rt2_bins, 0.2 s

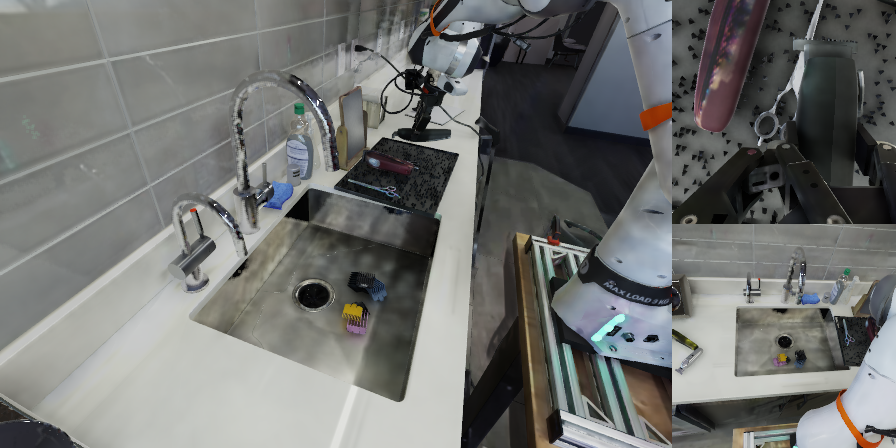R 463 -516 285, 23 0 -97, 22 -97 5, 43. Camera 337 568 688, 26 -75 -60, -93 -37 5

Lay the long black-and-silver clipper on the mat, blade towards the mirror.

0 135 112 128 129 125 119 249
